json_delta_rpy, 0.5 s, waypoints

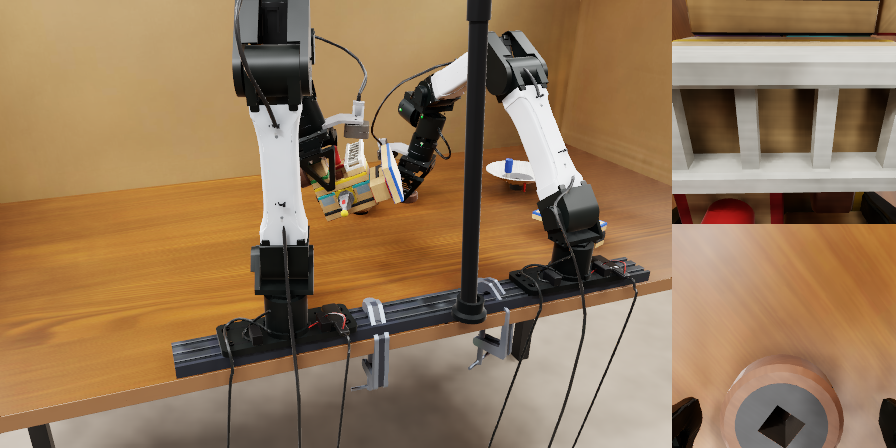R 473 -168 23, 17 20 -97, 76 -65 0, 83. L 216 110 172, -15 -34 -93, -93 38 1, 63. Camera -722 420 517, 87 -30 -40, -33 -95 -1

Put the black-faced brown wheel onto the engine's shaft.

{"right": {"position": {"x": -7.0, "y": 4.6, "z": -1.3}, "rotation": {"roll": 0.3, "pitch": 0.1, "yaw": -1.1}}, "left": {"position": {"x": -0.3, "y": 0.2, "z": 0.1}, "rotation": {"roll": 0.1, "pitch": -0.1, "yaw": -0.1}, "grip": 0.24}}
